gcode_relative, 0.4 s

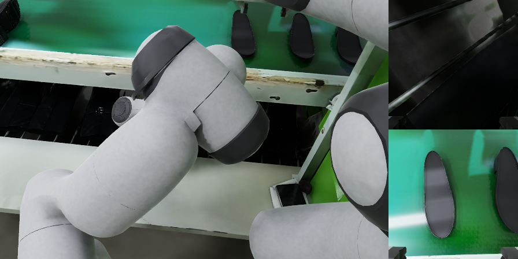R 490 -165 474, 30 -4 -95, -14 -99 0, 78. L 481 83 31, 42 -35 -84, 65 -53 55, 76. Camera -182 11 841, 64 -2 -77, -1 -100 2

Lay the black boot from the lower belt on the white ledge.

T2 G91 G1 X8.3 Y-6.3 Z10.3 A-2.2 B-4.5 C0.4 S78.0
